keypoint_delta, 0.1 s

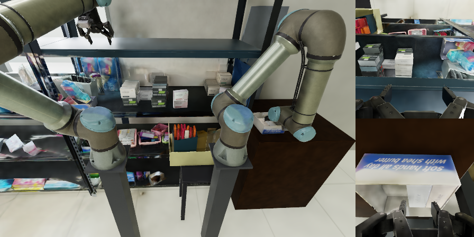R 622 615 952, -5 67 75, -100 2 -8, 46. L -376 156 913, -1 88 47, -100 1 -5, 88. Camera 697, 1 54 84, 100 -2 0

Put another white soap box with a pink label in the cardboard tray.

R490463500508505495499505498
